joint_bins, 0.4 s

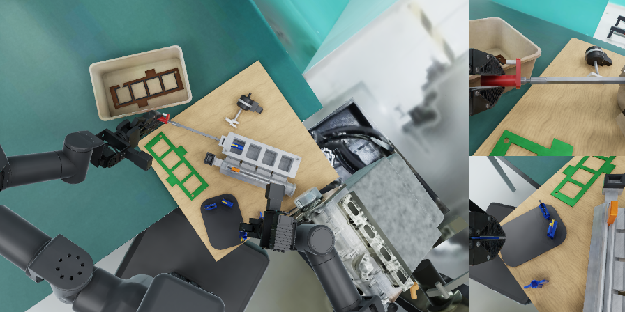R joints -40 -46 59 -113 -157 53 -81, 240 -72 165, -24 28 -93, 29 -89 -35, 4. L joints -63 86 -113 -117 6 18 13, 396 345 96, 71 -22 -67, -70 -12 -71, 16. Camera 356 33 1532, 4 3 -100, 50 -87 0

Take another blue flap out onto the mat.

94 165 189 175 108 105 103 0 128 128 128 128 128 128 128 0
